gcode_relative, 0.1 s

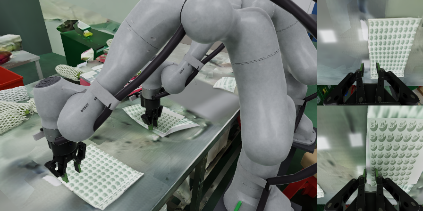R 506 104 25, -2 1 -100, -6 -100 -1, 30. L 513 557 97, -1 2 -100, -1 -100 -2, 46. Camera -46 837 719, 49 -69 -53, -82 -58 0

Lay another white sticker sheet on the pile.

T2 G91 G1 X0.0 Y0.0 Z0.0 A0.1 B-0.2 C0.1 S46.0
